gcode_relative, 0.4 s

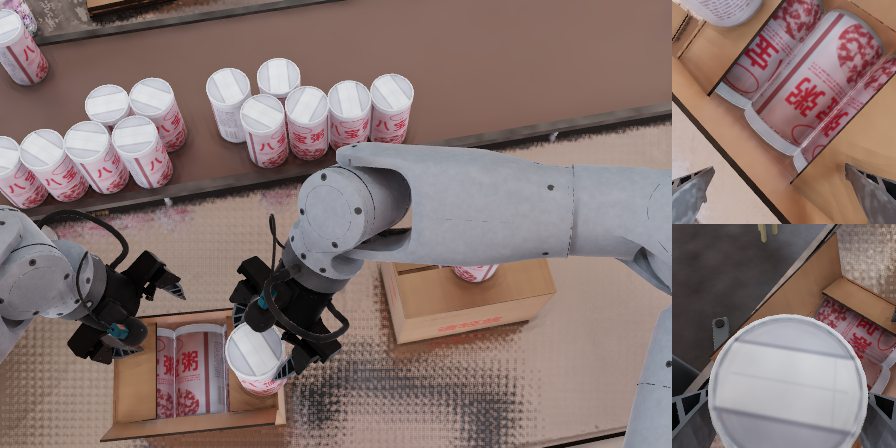R 283 88 241, -32 52 -79, 85 53 0, 63. L 367 213 175, -5 -35 -93, -60 76 -26, 81. Camera 91 34 1060, 38 -7 -92, -19 -98 0

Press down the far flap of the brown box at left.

T1 G91 G1 X-2.7 Y3.0 Z-2.2 A0.0 B0.0 C0.0 S21.7
T2 G91 G1 X-30.5 Y0.9 Z-3.5 A0.0 B0.0 C0.0 S82.2
